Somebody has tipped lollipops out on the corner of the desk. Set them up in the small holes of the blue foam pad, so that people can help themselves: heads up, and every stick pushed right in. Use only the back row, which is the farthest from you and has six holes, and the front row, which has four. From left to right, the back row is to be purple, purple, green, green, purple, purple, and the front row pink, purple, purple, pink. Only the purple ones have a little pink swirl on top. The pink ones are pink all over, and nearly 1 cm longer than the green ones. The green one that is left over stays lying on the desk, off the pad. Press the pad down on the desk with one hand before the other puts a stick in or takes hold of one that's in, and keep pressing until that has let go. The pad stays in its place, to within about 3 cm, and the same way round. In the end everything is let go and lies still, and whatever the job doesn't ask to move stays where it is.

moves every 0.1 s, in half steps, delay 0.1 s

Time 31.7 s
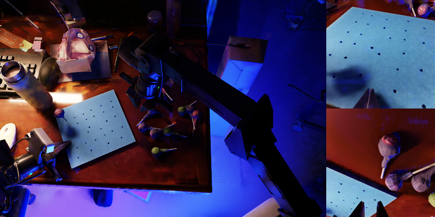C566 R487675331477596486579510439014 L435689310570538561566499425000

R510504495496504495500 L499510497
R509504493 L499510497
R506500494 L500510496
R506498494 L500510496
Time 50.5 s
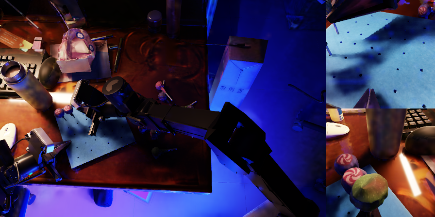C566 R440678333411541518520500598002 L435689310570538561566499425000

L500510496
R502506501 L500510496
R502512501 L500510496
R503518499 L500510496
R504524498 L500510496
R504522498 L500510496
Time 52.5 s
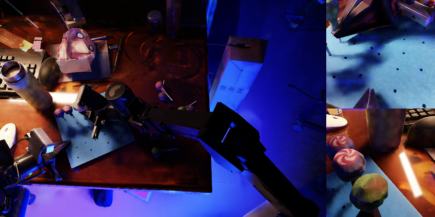C566 R440684333410540518520500598002 L435689310569538561566500425000

R503504499 L502510497
R503504499 L502510497
R501504498 L500510496
R501504498 L500510496
R503504499 L500510496
R503504499 L500510496
R501504498 L500510496
R501504498 L500510496
R503504499 L502510497
R503504499 L502510497
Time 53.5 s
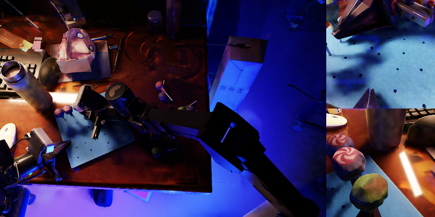C566 R440684333410540518520500598002 L435689310569538561566500425000

R501504498 L500510496
L500510496
L500510496
L500510496
R501502498498500499514 L500510496
R501502498498500499513 L500510496
R500500500500500500509 L500510496
R491478507505502508500 L502510497
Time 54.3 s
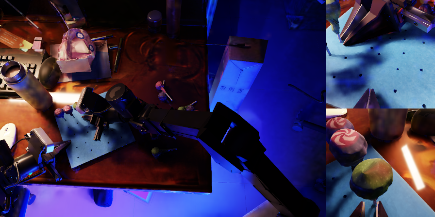C566 R441688332412544517520502598014 L435689310569538561566500425000

R491478507505502508500 L502510497
R491480507505502508500 L500510496
R511474502503500507500 L500510496
R531472495 L500510496
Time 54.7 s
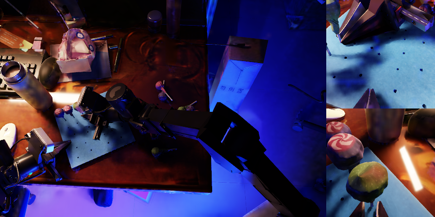C566 R442687333412543518521501598014 L435689310569538561566500425000

R553462485502500497500 L500510496
R563450484502500492500 L500510496
R576442471502502466500 L500510496
R587446459502504443500 L502510497
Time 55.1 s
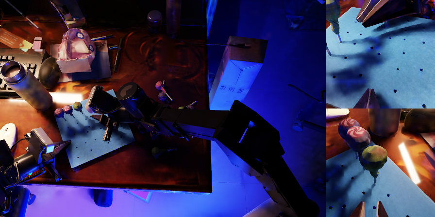C566 R452681330414548519522501598014 L435689310569538561566500425000

R602452451500502426500 L502510497
R607462443498496417500 L500510496
R619482441498490410500 L500510496
R627492436498484406500 L500510496
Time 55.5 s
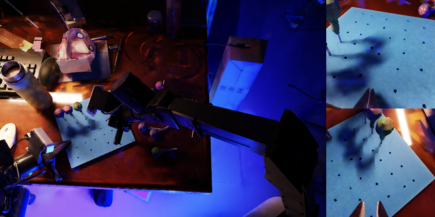C566 R467670322442579520520491597014 L435689310569538561566500425000

R631508434495474406500 L500510496
R631522436492466409500 L500510496
R628536439489462414500 L502510497
R621536442486460422500 L503510495
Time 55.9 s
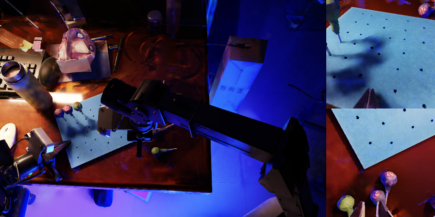C566 R488670312488599512498488599014 L435689310569538561566500425000

R593524453487466441500 L500510496
R572516466488472453500 L500510496
R544508482493484473500 L500510496
R522502490497492486500 L500510496
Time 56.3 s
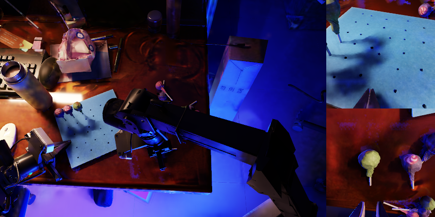C566 R502675304519598506477498597014 L435689310569538561566500425000

R512498496497496493500 L500510496
R512498496497498493500 L500510496
R509498496 L500510496
R509500496 L503510495
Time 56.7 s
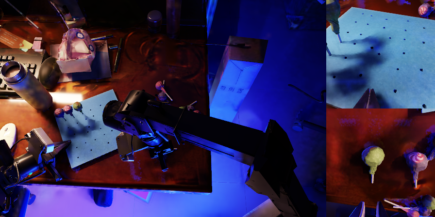C566 R503675304522597506475500597014 L435689310569538561566500425000

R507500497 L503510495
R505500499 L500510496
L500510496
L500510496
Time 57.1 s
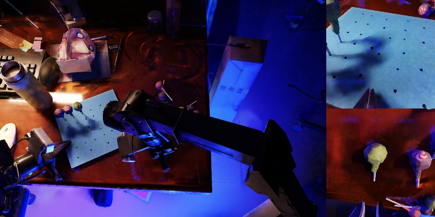C566 R504675304523597505475501597014 L435689310569538561566500425000

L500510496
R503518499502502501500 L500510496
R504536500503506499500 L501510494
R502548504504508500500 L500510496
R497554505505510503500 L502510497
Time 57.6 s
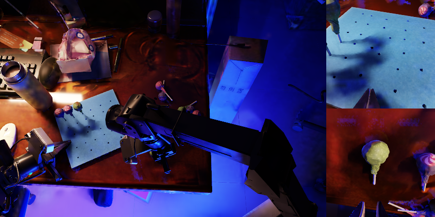C566 R505680303525597505476501597014 L435689310569538561566500425000

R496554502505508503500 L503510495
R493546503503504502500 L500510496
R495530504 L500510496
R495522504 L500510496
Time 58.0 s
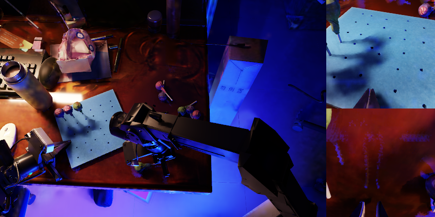C566 R505689303525597506479499598014 L435689310569538561566500425000

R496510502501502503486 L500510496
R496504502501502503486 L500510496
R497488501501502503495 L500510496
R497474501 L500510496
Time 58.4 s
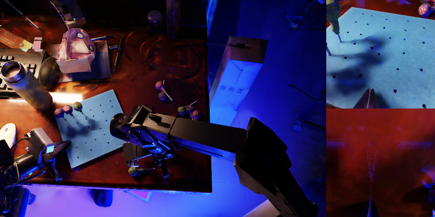C566 R505691304525597506479499598000 L435689310569538561566500425000

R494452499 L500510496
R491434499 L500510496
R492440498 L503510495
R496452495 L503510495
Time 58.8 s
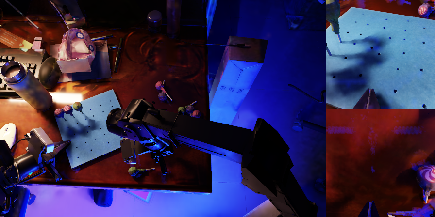C566 R504683304524597506479499598000 L435689310569538561566500425000

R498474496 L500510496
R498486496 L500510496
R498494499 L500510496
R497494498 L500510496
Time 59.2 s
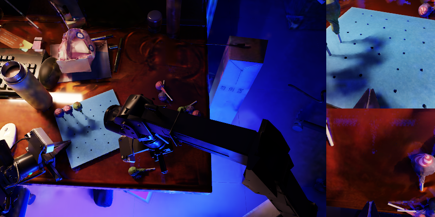C566 R504679304525597506479499598000 L435689310569538561566500425000

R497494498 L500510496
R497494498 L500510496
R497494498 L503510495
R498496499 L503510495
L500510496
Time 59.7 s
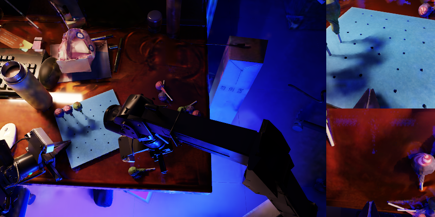C566 R504679304524597506480499598000 L435689310569538561566500425000

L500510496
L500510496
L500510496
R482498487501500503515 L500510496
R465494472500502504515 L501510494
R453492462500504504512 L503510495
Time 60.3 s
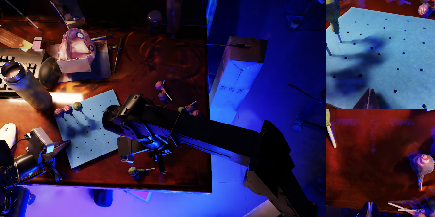C566 R502677303523597507480498598008 L435689310569538561566500425000

R458498461498504503500 L502510497
R467500469499506502500 L500510496
R472500476 L500510496
R480502483500504500500 L500510496
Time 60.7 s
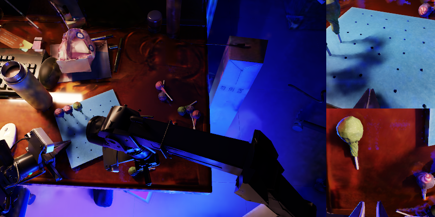C566 R494675296519598506482497598014 L435689310569538561566500425000

R486504485 L500510496
R487502487499502502500 L500510496
R487504487 L501510494
R487504490 L500510496
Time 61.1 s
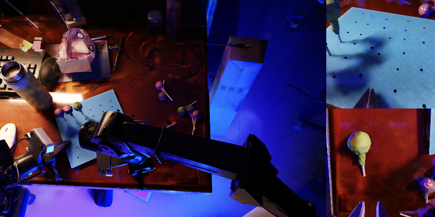C566 R491675294517598506484496599014 L435689310569538561566500425000

R487504490498502499500 L500510496
R490504489 L503510495
R493504491 L503510495
R496506495 L500510496
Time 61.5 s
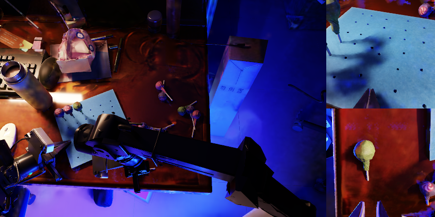C566 R488674292517598506485497599014 L435689310569538561566500425000

R498506499 L500510496
R500506500 L500510496
R500506500 L500510496
R500506500 L500510496
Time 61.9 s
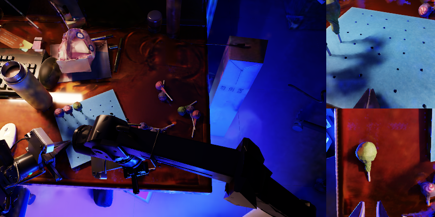C566 R488674291517598506485497599014 L435689310569538561566500425000

R500504500 L500510496
L501510494
L503510495
L500510496
R502518497498502496500 L500510496
R504536493494502494500 L500510496
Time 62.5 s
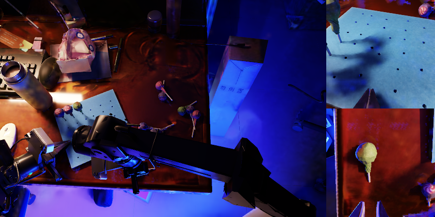C566 R488675291518598505485497599014 L435689310569538561566500425000

R504554489493502491500 L503510495
R503562490492500493500 L501510494
R500556496 L500510496
R498548499 L500510496
